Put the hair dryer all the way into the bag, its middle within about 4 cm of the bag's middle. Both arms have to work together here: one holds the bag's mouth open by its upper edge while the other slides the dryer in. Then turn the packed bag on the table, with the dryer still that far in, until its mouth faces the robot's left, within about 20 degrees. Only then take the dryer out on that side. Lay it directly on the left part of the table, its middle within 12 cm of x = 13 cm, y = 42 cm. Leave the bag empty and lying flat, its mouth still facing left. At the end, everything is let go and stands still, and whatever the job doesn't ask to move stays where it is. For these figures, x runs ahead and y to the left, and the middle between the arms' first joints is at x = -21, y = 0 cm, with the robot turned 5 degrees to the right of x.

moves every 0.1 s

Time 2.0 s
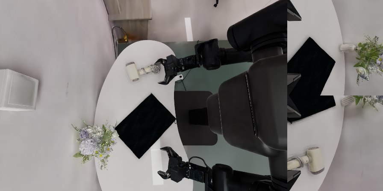C580 R516689315418555488485498599107e643631327 L518692200419557512514500599107e642632186

R504506506499499502500 L505505513500504501490
R509511512499498504500 L510510527501508501490
R514518517500498503500e504487526 L515516534501510500492e497494475
R511513511e500489532 L510510523501506500500e494496473
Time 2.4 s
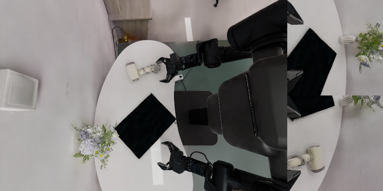C580 R519692319415550486483499599107e644629331 L521695209419555519523500597097e642631182

R510513511500497501492 L511511524501507500489
R510513511499497504492 L511511530501509501490
R513518516499498503493e498494518 L514515534501510500492
R510513511e496494520 L508509522501506500500e493502489
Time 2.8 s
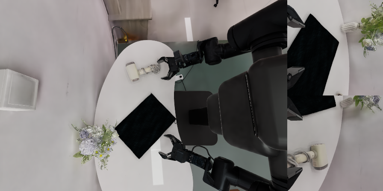C580 R522696323413546483481500598099e643626337 L525699219421555528533500594087e641630178

R510512511500497502495 L509509522501506501489e493503490
R510513511499497504500 L510510529500509502490
R513518516499498503500 L514514534501510500493
R507510511e495501509 L508509523501507501500
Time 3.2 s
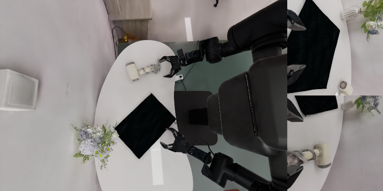C580 R527702328411541479477500597095e642626341 L530704231424553538544499590077e638632175

R507511512500498502495e494502510 L508509522501506501489
R508512512499497504495 L511511528501508501489
R511517515499498504500 L513513534501510501492
R506511510500499503500 L508509522500507501500
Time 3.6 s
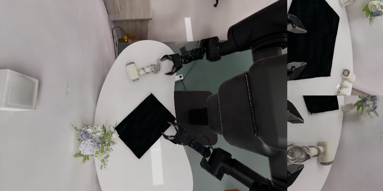C580 R530706333410536475473500596090e639628343 L534708241428552546553499585066e635635175

R507511510499499502495 L508508522500506501489
R508511512498498504495 L510510528501508501489
R510515515499498504500 L512512533502509501493
R506511510 L507508522501506501500
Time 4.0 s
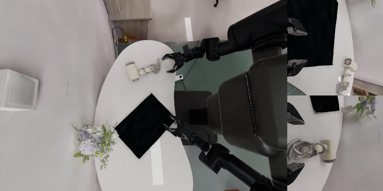C580 R534710338409531472470500596086e636632343 L538712251432550554562499578056e632638177

R504510508499499502495e490507504 L506507519500505500489
R504508507499499503500e490508504 L506507518500505501489
R504508507500499502500 L506506517501505501493
R503506505499499501500 L505505513501504500500
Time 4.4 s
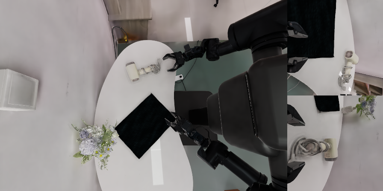C580 R536713341409528470469500595081e633635343 L541715258436549558567500574046e630641178

R502505504 L503503511500503500500
R502504504500499501500 L502503510500503501500
R501503503 L502503508
R501503503 L502502506500502500500
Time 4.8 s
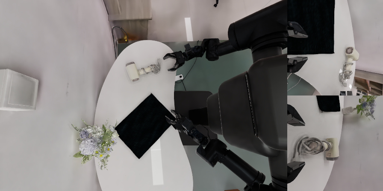C580 R537715342409527469468500595081e631636343 L542716261437549561570500572046e629642179

R501502502499499501500 L502501507e494503497
R502502502 L502502506501502500500e493503496
R501503502 L502503506
L501502503
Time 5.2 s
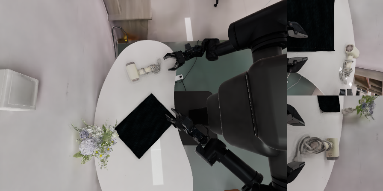C580 R537716343409526468467500595081e630637343 L543717263439549562571500570046e627643178

L500500502
hold
hold
R487503497
R478505494
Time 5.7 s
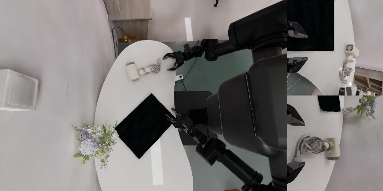C580 R535717342409527468467500595081e628639343 L543717263439549562571499570046e627643179

R479503494500500502500
R483503494 L499505503
R485505495 L498510504
R485503496 L498511504
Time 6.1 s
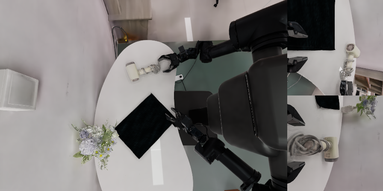C580 R528718340408525468467500594081e624642342 L542719265439548563571499570046e626644180

R488503497 L498509503
R493502497 L499505502
R495502498 L499503501e493503496
R495503498 L499503500e493503495
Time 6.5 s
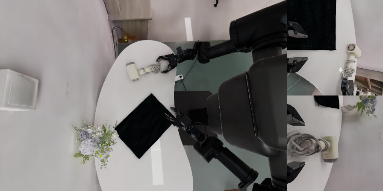C580 R525719339408525468467500594081e623643342 L542721266439548562571499570046e624646180

R494503498 L500504500
R494503498e495501504 L500504500
R494503498e495501504 L500504499
R495502498 L500503500
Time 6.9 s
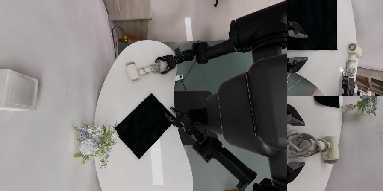C580 R523720338408525468467500595081e621644342 L542723265439548563571500570046e623646180

R497501500500499500460 L500501500500500500460
R499501500500499499460 L500501500499500500460
R500500501501500500460 L501502499499500500467
R500499500501500500460 L502502499500500499484
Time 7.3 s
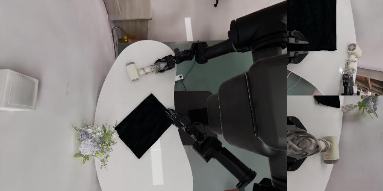C580 R522720338409525468467500594051e620644343 L541723266438548562571500570017e623647180

R500499501500500500460 L502502499500501499484
R500500501500500500460 L501502499500501500484
L501502499
L501502499
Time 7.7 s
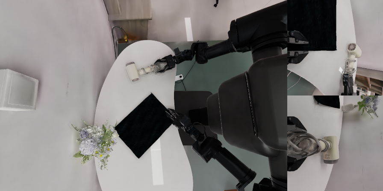C580 R522720338409525468467500594051e620644343 L541723266439548563572500570017e623647180

hold
hold
R512495496501500497490 L501486499
R525491493502500495490 L501471499
R524493494501499496490 L499473501
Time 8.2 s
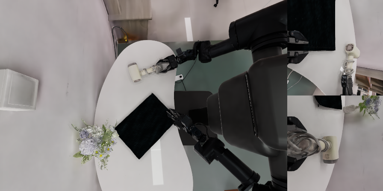C580 R526719337409529469467500594051e625640344 L542719265440550563572500570017e625645178

R527497495500498498490 L497478502
R532498495500497499490 L498478500
R538499494500497498490 L497475501
R538501494500497498490 L497478501
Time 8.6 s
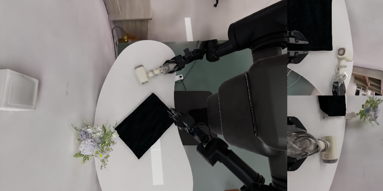C580 R539717334412530465463500593051e632635344 L542710265440549563572500570017e627642176

R539501494500497499490 L498481501
R539501494500497499490 L498482500
R525502495 L498487500
R525502493500498499490 L490491506500502501490
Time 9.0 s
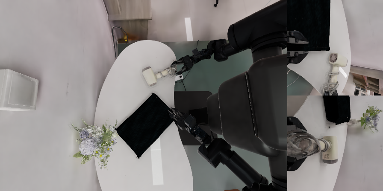C580 R551717333413531462460500592051e635632344 L542705265440549563572500570017e629641175

R531501489500497500490 L483492511500506501490
R537502487499496499490 L478488514502507502490
R532502480499496499490 L474490516502508502490
R526501475500497499490 L472493518501509502490
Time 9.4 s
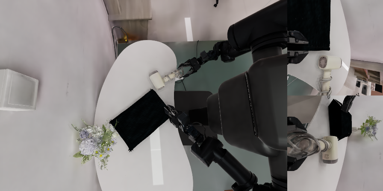C580 R564717327416531457454499589050e638631341 L536705271448550569580499560017e621646176

R522500475499497500490 L472493516501508502490
R513500485 L481494511501505502490
R506501486 L486494508501503502490
R502500483500499500490e502497501 L490496508501503501490
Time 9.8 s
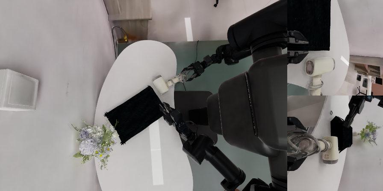C580 R568717320416531455452499588050e639631338 L529704275453550573584499554017e614650178

R502499483e502497503 L489495507501503502490
R503499485 L491495507501503501490
R502499488499498499490 L492495506
R501499490 L493495505501501502490
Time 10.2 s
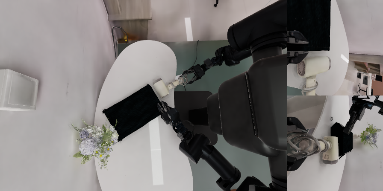C580 R568717316417531453451500587050e640630338 L527704276456550574586500551017e610652179

R502499491 L494496505501502501490
R502500491 L494496505
R501500491 L494495504501501502490
R501499491500499500490e498500504 L495496504
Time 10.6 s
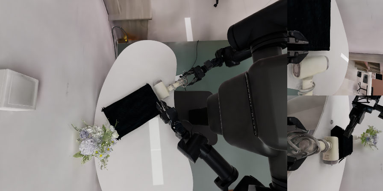C580 R569717313418532453450500587050e640630338 L525704277457550575587500550017e609653180

R501499493e498499507 L496496504501501501490
R502499496 L497495503e494501497
R501499497 L498495502e495500497
R501499498 L498495502
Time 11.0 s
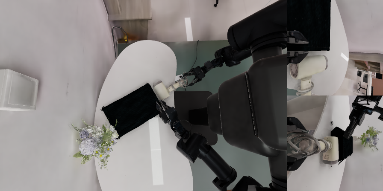C580 R569717312418532453450500587050e640630339 L525704278458550576587500549017e607653179

R501499498 L497495502
R501499498 L497495502
R500500498 L498496501
L499498501
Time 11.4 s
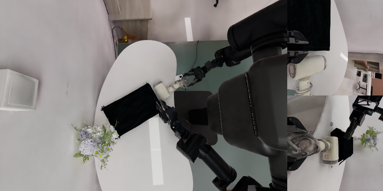C580 R569717312418532452450500586050e640630339 L525703278457549576587500549017e607653179

hold
hold
hold
hold
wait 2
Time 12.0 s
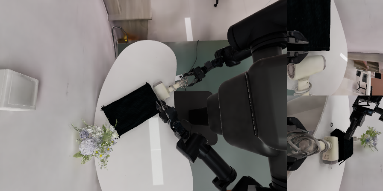C580 R569717311418532452449500586050e640630339 L524703278457549576587500549017e607653179

R492500495500499500490
R485500489500497500490
R476498485
R470498484
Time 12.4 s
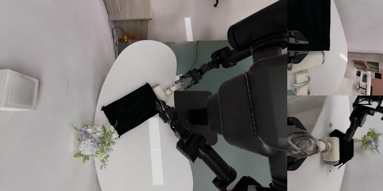C580 R563718307420533450447500585050e639630339 L524703278457549576587500549017e607653179

R467497483
R466497482
R475497487e492508503
R474497488499500502490e490509504
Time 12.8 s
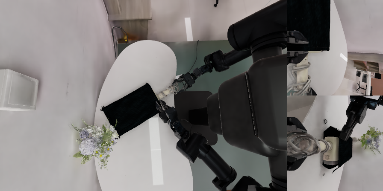C580 R552718301420532450447500585050e637633339 L524703278457549576587500549017e607653179

R471499485
R470498485
R470497484
R468498483499501502490
